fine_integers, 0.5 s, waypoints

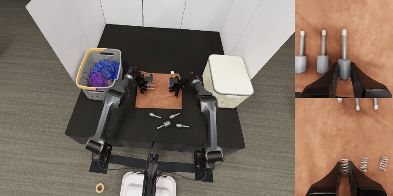R 509 -110 22, 10 49 -86, 100 -4 9, 11. L 499 83 31, 8 -30 -95, -100 -7 -6, 21. Camera -198 22 1031, 52 3 -85, 7 -100 0
50915,-11007,2202,-19820,-19475,-6210,1117,49907,8326,3086,21424,-20258,3997,2079

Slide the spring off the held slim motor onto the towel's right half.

50570,-10970,1895,-19729,-19235,-6093,577,50209,8650,1800,21552,-20407,3939,1032
